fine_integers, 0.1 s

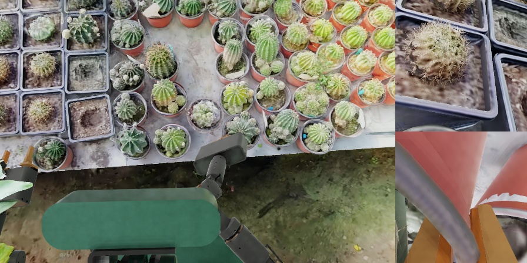R 394 -147 137, 57 -21 -79, -26 87 -41, 4. L 345 424 241, 92 -1 -38, 10 -95 28, 72. Camera 222 -56 1101, 19 -1 -98, -2 -100 0
39401,-14699,13729,-5098,24957,-4494,450,34481,42422,24095,24446,3620,16316,7200

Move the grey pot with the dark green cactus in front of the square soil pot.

37918,-14694,17239,-6987,24343,-3879,0,34478,42435,24091,24436,3618,16323,7200
